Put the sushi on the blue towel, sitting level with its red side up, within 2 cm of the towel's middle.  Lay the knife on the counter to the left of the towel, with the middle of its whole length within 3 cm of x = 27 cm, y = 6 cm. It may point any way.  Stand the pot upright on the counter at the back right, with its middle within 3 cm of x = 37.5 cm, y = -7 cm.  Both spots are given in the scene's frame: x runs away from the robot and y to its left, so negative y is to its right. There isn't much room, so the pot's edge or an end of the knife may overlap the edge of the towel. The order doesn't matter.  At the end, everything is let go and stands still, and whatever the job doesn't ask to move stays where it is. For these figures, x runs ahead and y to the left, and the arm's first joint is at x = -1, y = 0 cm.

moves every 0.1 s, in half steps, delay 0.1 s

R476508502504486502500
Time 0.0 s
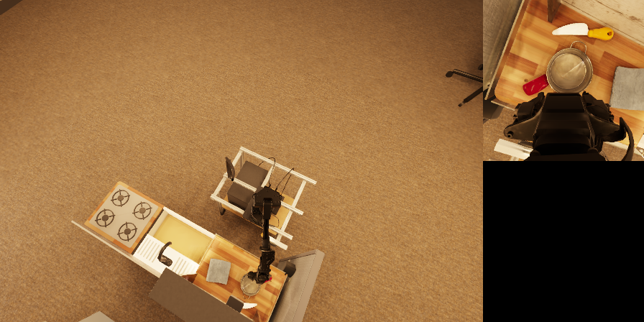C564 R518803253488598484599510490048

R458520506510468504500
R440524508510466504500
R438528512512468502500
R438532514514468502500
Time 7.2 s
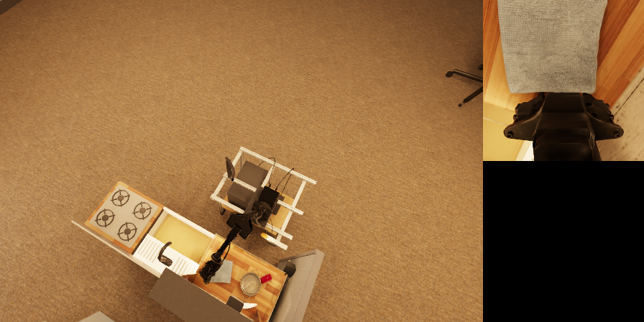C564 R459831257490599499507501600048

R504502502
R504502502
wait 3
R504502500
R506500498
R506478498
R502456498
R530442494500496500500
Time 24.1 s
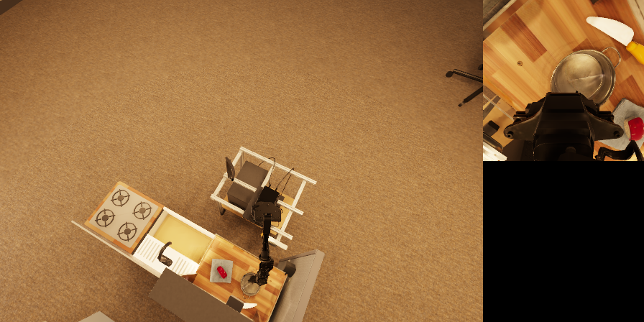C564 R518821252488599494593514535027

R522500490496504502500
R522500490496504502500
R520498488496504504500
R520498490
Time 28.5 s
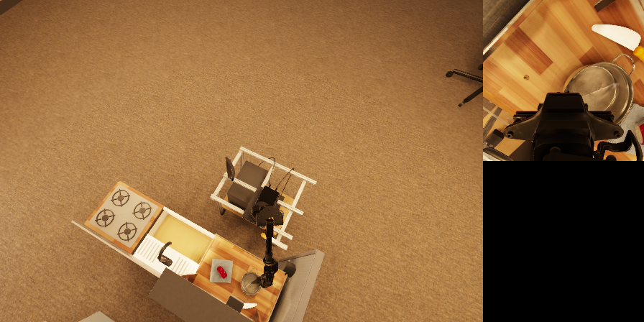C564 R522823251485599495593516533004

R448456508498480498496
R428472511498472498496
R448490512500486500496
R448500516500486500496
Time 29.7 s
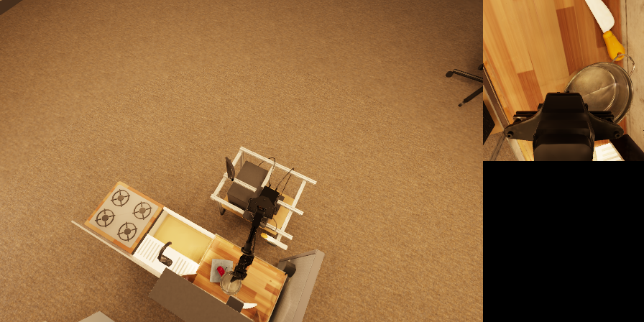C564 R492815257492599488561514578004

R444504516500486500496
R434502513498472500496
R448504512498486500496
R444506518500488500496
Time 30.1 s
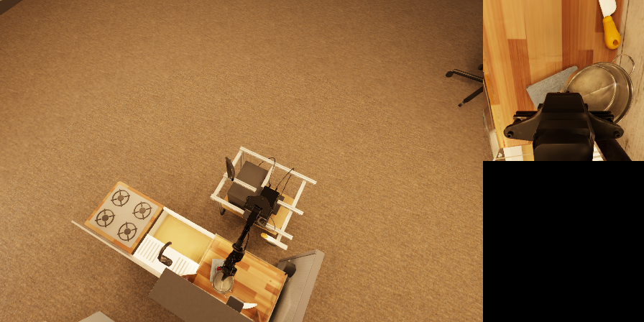C564 R481814259492599486550516585004

R440506518500474500496
R448504514500484500496
R454514518
R460518512500500498496
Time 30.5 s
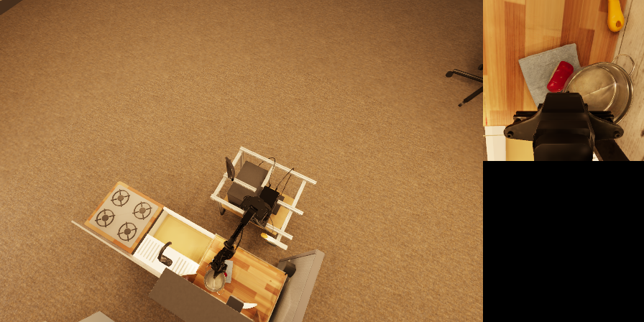C564 R472815261494598484536517592004

R462520512
R466518512
R472516510500502500496
R480512506
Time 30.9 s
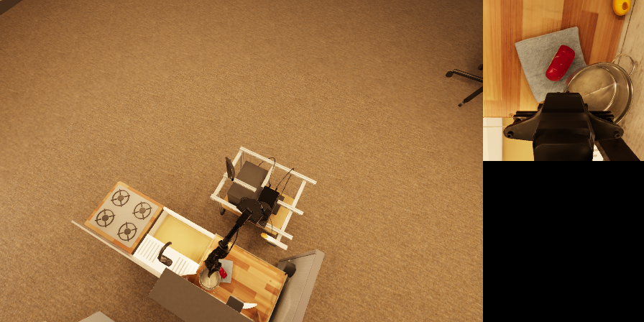C564 R467817262494599484536517592004

R488514504
R492518502
R494520502
R494522504
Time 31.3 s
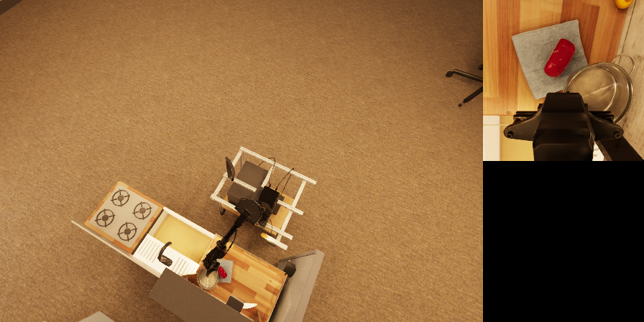C564 R465819262494599484536517592004

R496524506
R496518506
R498512504
R498508504
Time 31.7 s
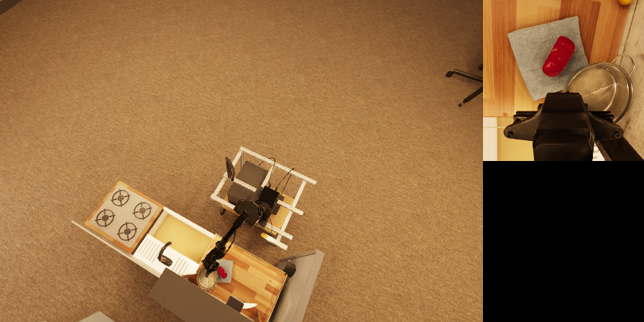C564 R465820262494598484536518592004

R498510504
R498508504
R498508504
R498506504
R500504502
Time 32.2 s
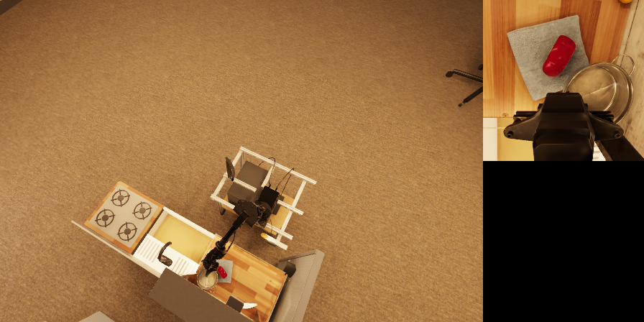C564 R464821262494598484536518591004

hold
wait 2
R500510502502500498496
R500518502
R500518500500498496496
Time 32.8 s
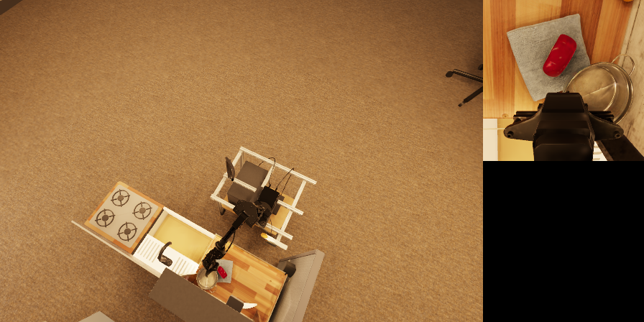C564 R464823262494599484537517592004

R500514500498500494496
R498514502500500490496
R498514504500500490496
R496512504500500488496
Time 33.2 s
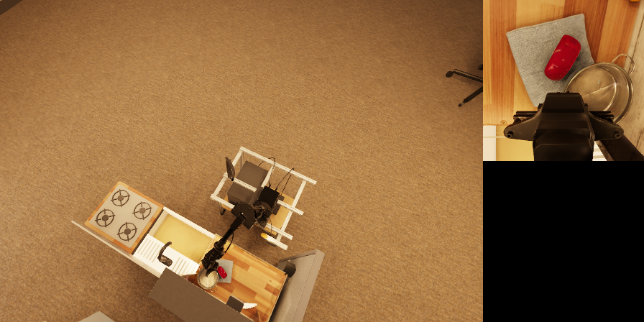C564 R464826263500599484537515592004

R496508500500500486496
R496506500500502490496
R498506502500500492496
R498504502502500494520
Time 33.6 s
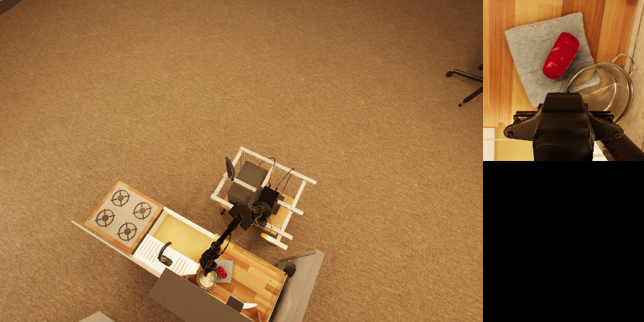C564 R463827262506598482538515591004

R500506504502500496520
R502504504502500498515
hold
hold
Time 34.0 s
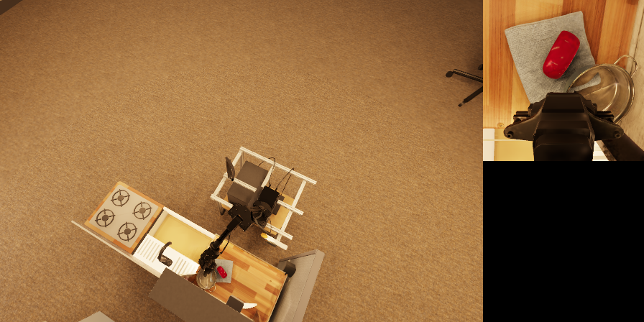C564 R463827262507598482538514591023

hold
hold
hold
hold
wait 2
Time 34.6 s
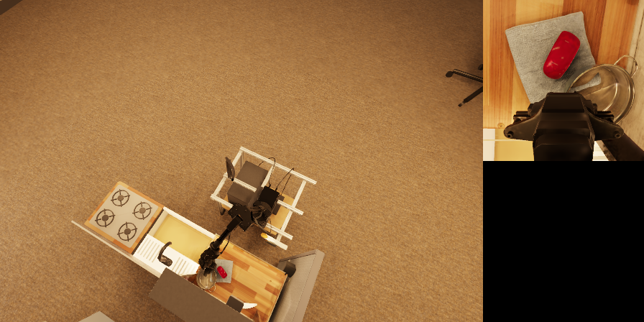C564 R463827263507598483538513591023

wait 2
R496468500
R494436502
R510438484502494504500
R530446462500490510500
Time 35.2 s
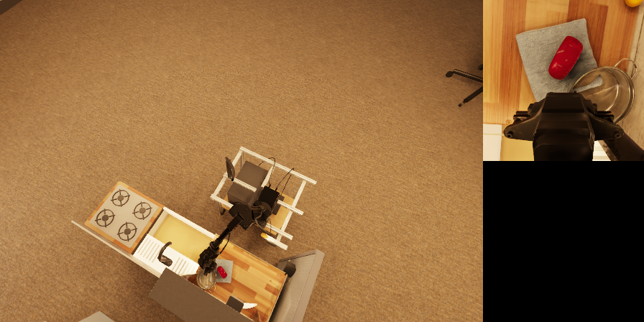C564 R464821263509598485538510592023

R542464458502486508500
R556480448504482506500
R558494444504484506500
R562500444502486506500
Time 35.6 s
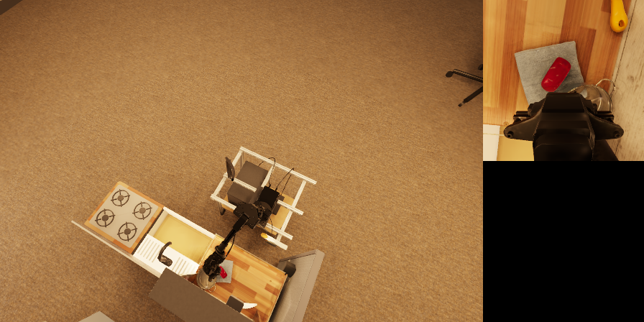C564 R474817254507599489530508595023

R548500456502488504500
R546498456502488506524
R552498450502488506524
R566504447504484504514
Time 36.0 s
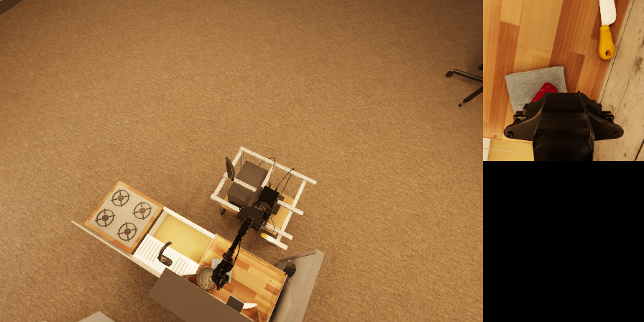C564 R481816247504599490525509596044

R550506458504486504500
R548504458504486504500
R554504454504488504500
R562506448504486504500
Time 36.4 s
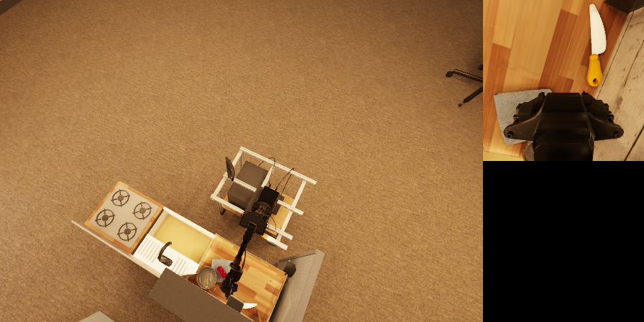C564 R490817239503600493518506598046

R552504462504488502500
R548510464504488502500
R544512464504490504500
R546514464504490504500
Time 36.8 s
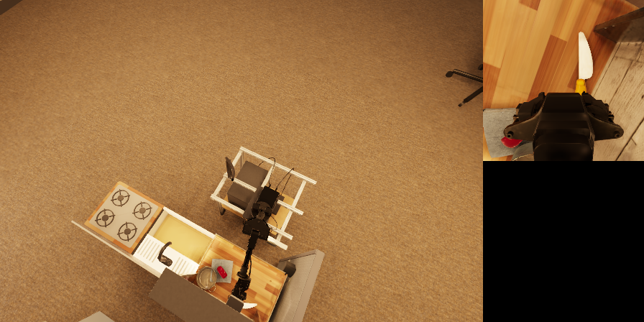C564 R500819231502600497510503599046

R542512470502490502500
R534510476502492502500
R520506486
R518508488
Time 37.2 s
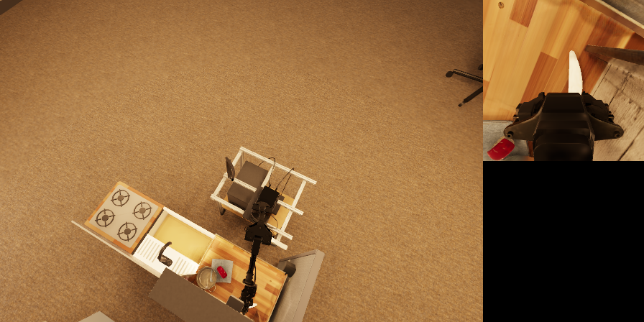C564 R504820227502600498506502600046

R518508488500496502500
R518510488
R518510490
R516510490
